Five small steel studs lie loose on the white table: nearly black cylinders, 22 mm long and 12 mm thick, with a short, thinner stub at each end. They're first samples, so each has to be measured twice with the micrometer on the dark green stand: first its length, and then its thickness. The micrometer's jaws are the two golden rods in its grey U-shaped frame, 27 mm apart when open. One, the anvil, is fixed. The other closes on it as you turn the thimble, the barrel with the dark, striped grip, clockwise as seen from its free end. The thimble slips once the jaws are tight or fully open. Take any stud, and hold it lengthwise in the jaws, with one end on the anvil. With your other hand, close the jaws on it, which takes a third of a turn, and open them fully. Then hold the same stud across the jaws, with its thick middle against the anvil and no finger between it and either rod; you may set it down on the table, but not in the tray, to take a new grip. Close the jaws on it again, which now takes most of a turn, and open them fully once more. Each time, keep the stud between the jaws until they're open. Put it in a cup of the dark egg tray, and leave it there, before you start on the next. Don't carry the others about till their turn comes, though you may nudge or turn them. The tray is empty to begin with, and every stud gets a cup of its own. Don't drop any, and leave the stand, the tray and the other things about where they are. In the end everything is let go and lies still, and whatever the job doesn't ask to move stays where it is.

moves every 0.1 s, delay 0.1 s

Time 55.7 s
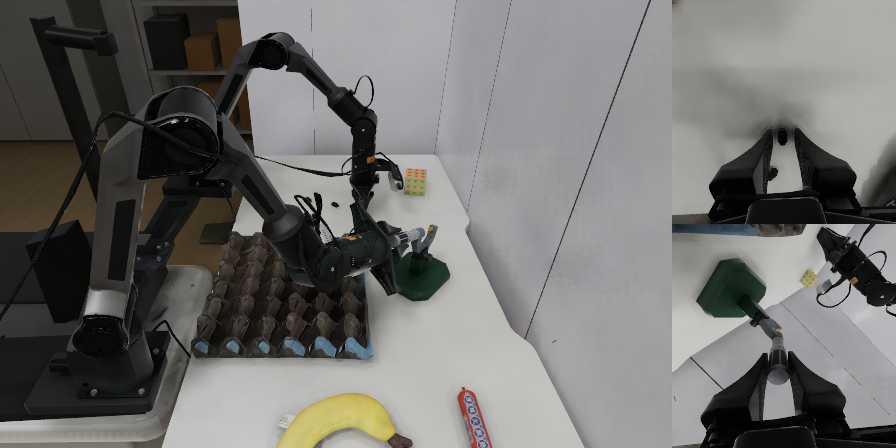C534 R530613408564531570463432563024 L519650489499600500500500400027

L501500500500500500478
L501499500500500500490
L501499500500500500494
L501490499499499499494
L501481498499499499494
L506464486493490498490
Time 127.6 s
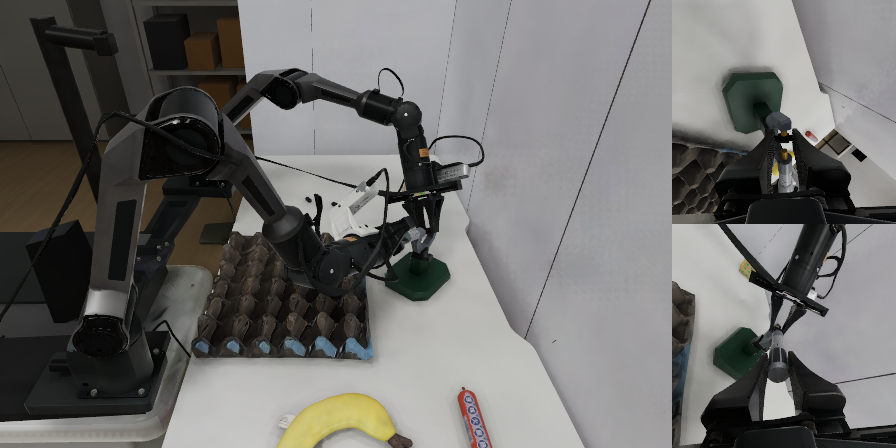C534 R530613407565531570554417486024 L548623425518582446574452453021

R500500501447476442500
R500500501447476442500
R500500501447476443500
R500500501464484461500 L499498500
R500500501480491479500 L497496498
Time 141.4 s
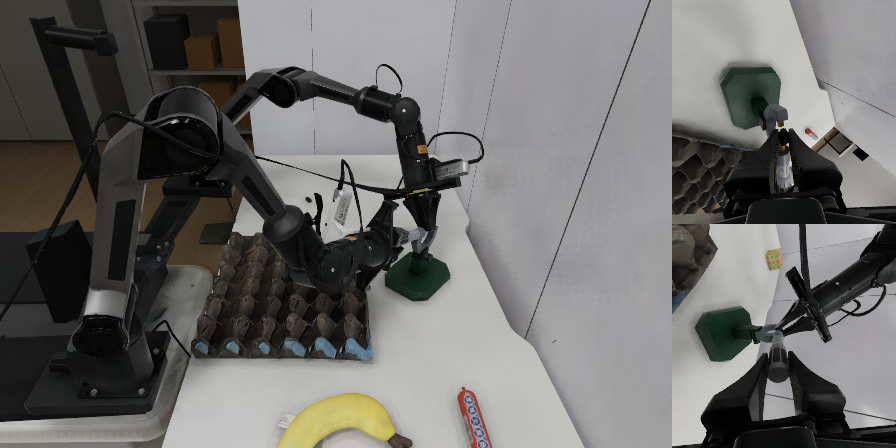C534 R530613407564531570534406511024 L547621424518582446573452452012

R500500500552523557500 L502508501
R500500500553523557500 L501507501
R500500500553523557500 L501504501
R500500501552523556500
R500500501552523556500
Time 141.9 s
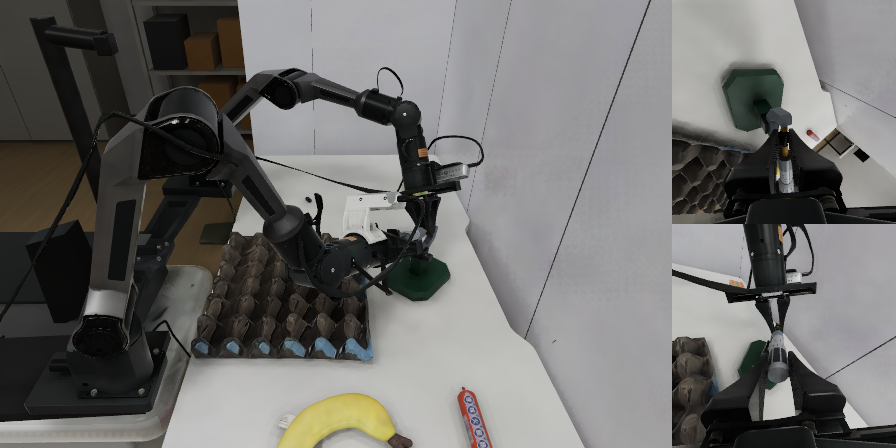C534 R531613407564531570577472443024 L547623424518583447574453452012

R500500500536516539500
R500500499521510522500
R500500499508504508500
R500500500504502503500
R500500499503502502500
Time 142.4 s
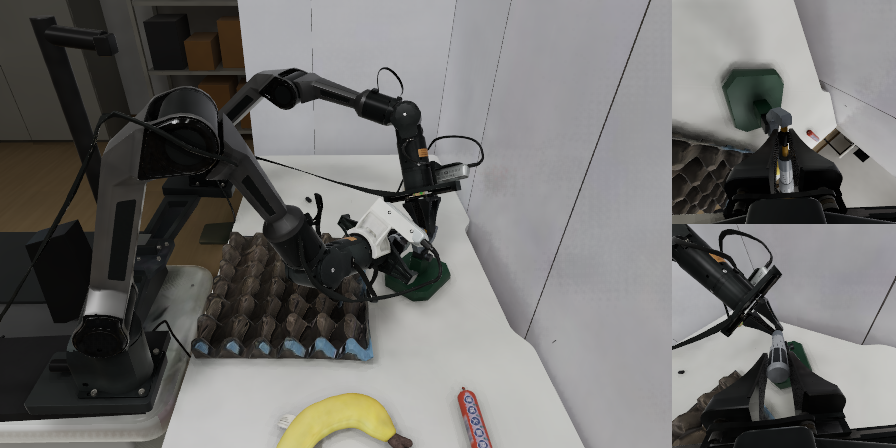C534 R530613407563531571566525429024 L547623424518583447574453452012

R500500499502502501500
R500500499486494483500
R500500499471487466500
R500500499458482452500
R500500500453479447500
R500500500452478445500
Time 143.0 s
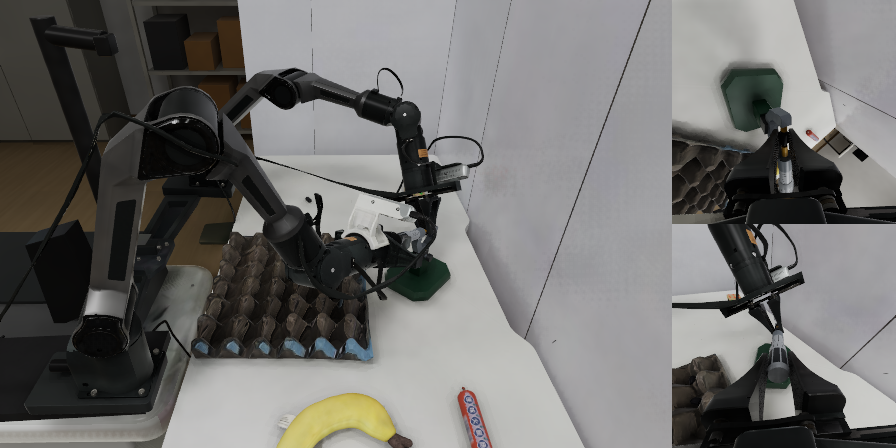C534 R530613407564531570577477440024 L547623424518582446574453452012

R500500500452478445500
R500500500452478445500
R500500501452478445500
R500500501452478445500
R499500501452478445500
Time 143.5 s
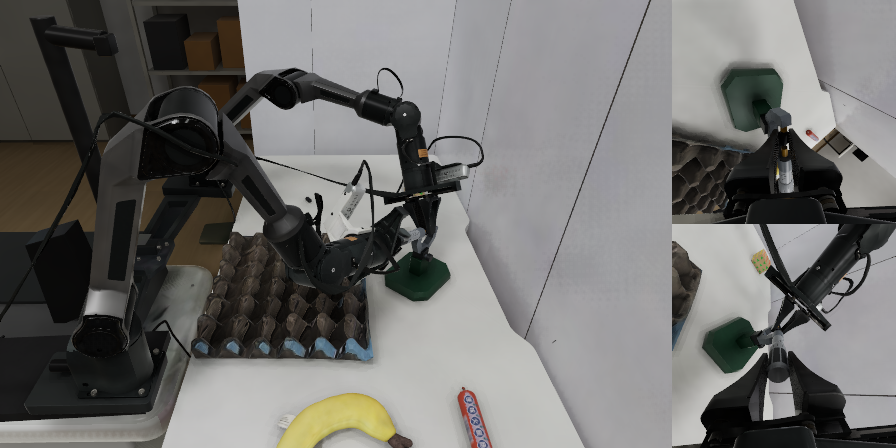C534 R530613407564531570538408507024 L547623424518582446574453452012

R500500501452478446500
R500500500452478446500
R500500500467485464500 L499498499
R500500500483492481500 L497497499
R500500500495498494500 L495489506
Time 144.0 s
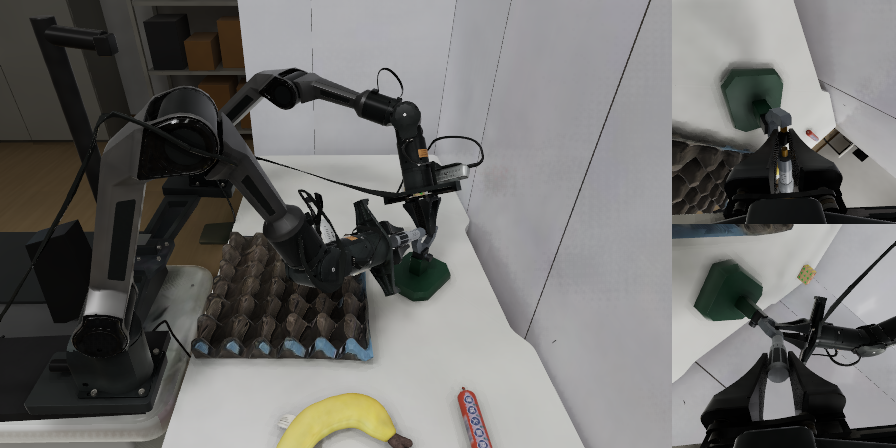C534 R530613407564531570467428561024 L547623424518582446574453452011

L493482512501499501490
L488489531509496505490
L482501546517494510490
L477520557522491515490
L475533561524490516490
